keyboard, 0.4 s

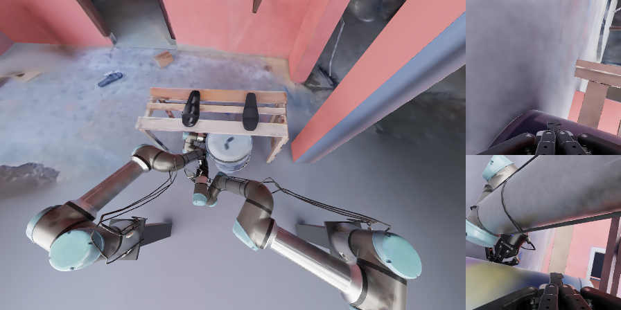R -194 903 371, -2 21 98, -18 -96 20, 0. L -101 1126 584, 91 41 -1, 40 -88 25, 0. Camera 1178, 0 92 38, 100 1 0

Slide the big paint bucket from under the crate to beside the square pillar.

R> d2 r4 w2 j1 x1
